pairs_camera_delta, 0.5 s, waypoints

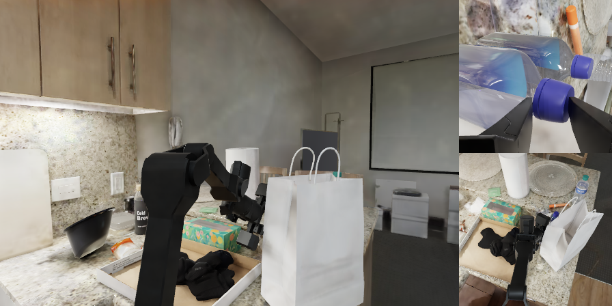R 125 213 745, 64 51 57, 40 -86 32, 22. Camera 443, -1 -100 -6

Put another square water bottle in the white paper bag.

position x=-42 y=-204 z=-35 rotation rx=+13.9 ry=-2.1 rz=+3.6 grip=-9
